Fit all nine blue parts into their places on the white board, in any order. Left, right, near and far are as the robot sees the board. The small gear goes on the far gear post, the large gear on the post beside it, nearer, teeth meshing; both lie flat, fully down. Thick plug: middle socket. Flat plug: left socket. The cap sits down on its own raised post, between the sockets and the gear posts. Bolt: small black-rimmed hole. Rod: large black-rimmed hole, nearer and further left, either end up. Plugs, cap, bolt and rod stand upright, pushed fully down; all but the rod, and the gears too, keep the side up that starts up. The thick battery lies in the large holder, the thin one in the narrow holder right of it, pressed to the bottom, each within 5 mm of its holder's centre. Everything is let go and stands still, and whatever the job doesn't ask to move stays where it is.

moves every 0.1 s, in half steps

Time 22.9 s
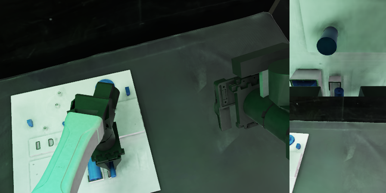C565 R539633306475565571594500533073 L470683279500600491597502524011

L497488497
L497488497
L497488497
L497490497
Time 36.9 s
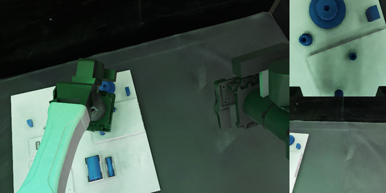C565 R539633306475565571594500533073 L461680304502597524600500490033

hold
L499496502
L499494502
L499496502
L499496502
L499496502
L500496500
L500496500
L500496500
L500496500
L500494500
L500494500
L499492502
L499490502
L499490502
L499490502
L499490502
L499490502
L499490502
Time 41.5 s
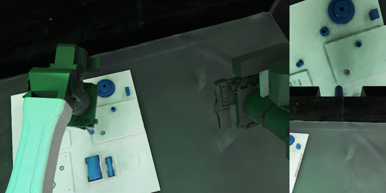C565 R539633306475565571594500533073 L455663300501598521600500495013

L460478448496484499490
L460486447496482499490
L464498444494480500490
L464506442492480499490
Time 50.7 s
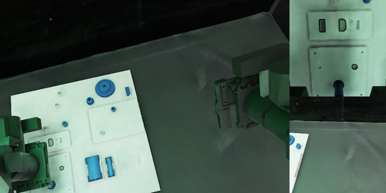C565 R539633306475565571594500533073 L429673269495598520597500523026

L524432584518514503500
L537450584515516501500
L545470583513518500500
L550480583513520500500
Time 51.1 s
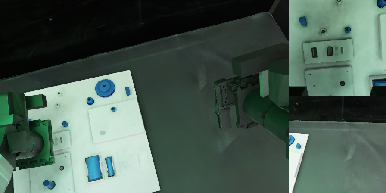C565 R539633306475565571594500533073 L433667281495596528599500516026

L554482584515522499500
L542482563511516498500
L546486564513516499500
L553488574516518497500
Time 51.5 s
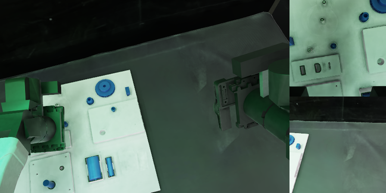C565 R539633306475565571594500533073 L438666291497594533600501508026

L564492584518522498500
L555494564513518499500
L559498559513518499500
L564498563514518497500
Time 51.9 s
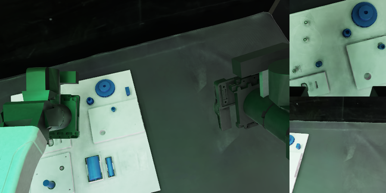C565 R539633306475565571594500533073 L445668300499592538600501500026

L574500575516520497500
L562500556512516496500
L561504547510514497500
L558504543510512497500
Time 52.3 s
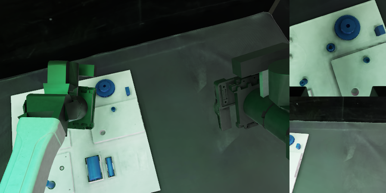C565 R539633306475565571594500533073 L453670308502591542600501493026

L560504546511512498500
L558504539510510497500
L547502533507508498500
L541500528507506498500
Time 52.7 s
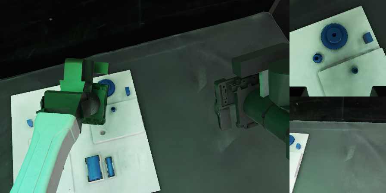C565 R539633306475565571594500533073 L459673311504590544599501488026

L536500524507504498500
L535500520505502498500
L533500519
L533502519
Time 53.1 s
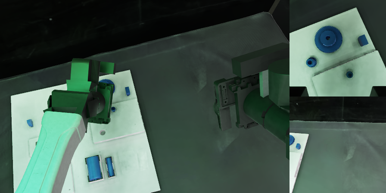C565 R539633306475565571594500533073 L462675313505589545599501487026

L533500519
L532498518
L528494517505500498500
L522492517505500498500
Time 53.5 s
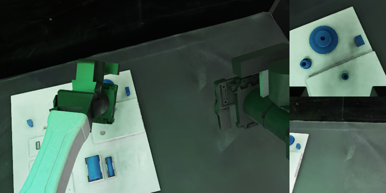C565 R539633306475565571594500533073 L464676313506589544599501486026

L520490516505500498500
L518490515505500498500
L518490515507500498500
L518490515505500498500
L515490510
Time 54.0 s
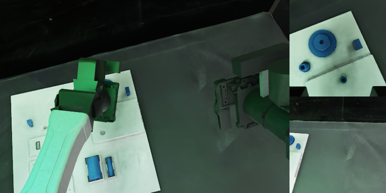C565 R539633306475565571594500533073 L465675315506588547599500486026

L511494506
L504500500
L500504496
L500504496
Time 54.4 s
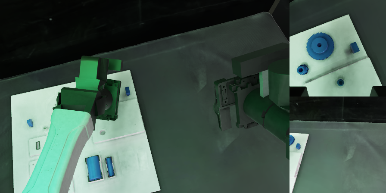C565 R539633306475565571594500533073 L466674316507588547599500486026

hold
hold
L503514508
L506524517
L509528521
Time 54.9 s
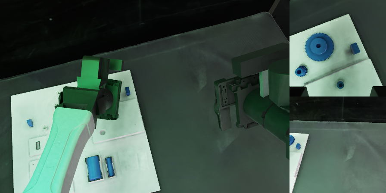C565 R539633306475565571594500533073 L467677317507589546599500486026

L508526518
L506516519
L503506520
L502504522
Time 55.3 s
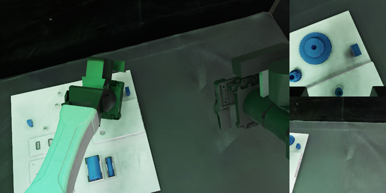C565 R539633306475565571594500533073 L468681318507589544599500486026

L503504520
L503508520
L503508520
L502504518
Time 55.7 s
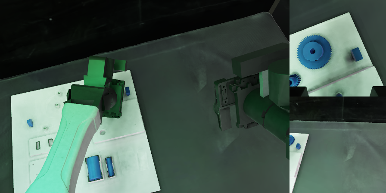C565 R539633306475565571594500533073 L468683320507589545599500486026

L501500513
L500496511
L500494511
L500494511
L500494511
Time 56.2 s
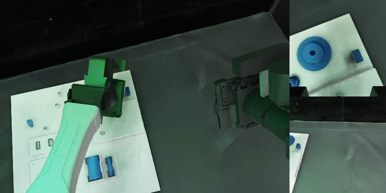C565 R539633306475565571594500533073 L468683321507589545599500486026

L500496506
hold
hold
hold
hold
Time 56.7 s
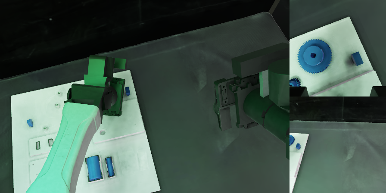C565 R539633306475565571594500533073 L468683322507588546599500486026

L501500498499500502474
L501500498499500502474
L501500498499500502487
L501500498500500500491
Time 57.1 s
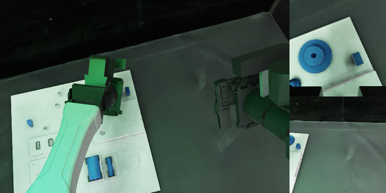C565 R539633306475565571594500533073 L468683322506588547599501486010

L500500500500500500491
L501500498500500500491
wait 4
L501490503
L502482507
L502468507
L501460509
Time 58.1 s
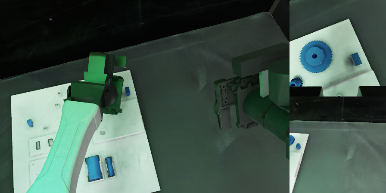C565 R539633306475565571594500533073 L468680322506588546599501486009

L502462507
L502466507
L497474501
L494480498498498499491
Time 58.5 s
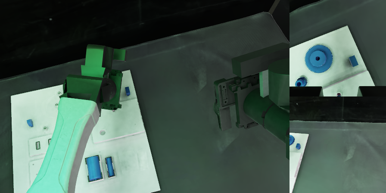C565 R539633306475565571594500533073 L468674322506588547599501486009

L486478491
L481470488498496499491
L471464481498492499491
L465454474501492498491
